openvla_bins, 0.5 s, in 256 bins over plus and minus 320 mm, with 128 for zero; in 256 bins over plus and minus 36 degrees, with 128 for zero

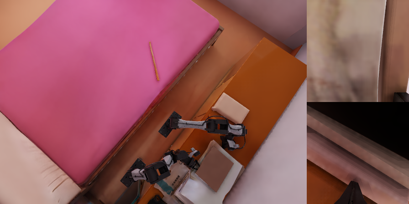R 546 361 1338, -28 89 37, -96 -22 -19, 0. L 315 466 1195, 81 59 -3, 16 -27 -95, 53. Camera 1728, 0 -19 -98

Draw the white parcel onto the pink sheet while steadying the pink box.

128 128 128 128 129 128 0 128 128 128 127 127 128 36
